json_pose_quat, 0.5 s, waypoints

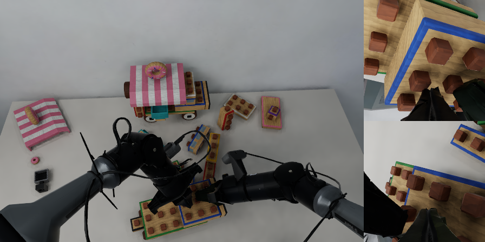R 222 -43 132, 11 79 -61, 40 -59 -70, 0. L 205 -7 138, -23 -40 -89, 59 -78 20, 0. Camera 14 15 800, 54 -3 -84, -5 -100 0
{"right": {"position": [0.222, -0.043, 0.132], "rotation": [0.422, -0.882, -0.160, -0.137], "gripper": 0.000}, "left": {"position": [0.205, -0.007, 0.138], "rotation": [0.163, 0.927, 0.290, -0.173], "gripper": 0.000}}

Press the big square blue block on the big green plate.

{"right": {"position": [0.215, -0.056, 0.104], "rotation": [0.392, -0.899, -0.156, -0.118]}, "left": {"position": [0.197, 0.007, 0.112], "rotation": [0.121, 0.930, 0.295, -0.181]}}
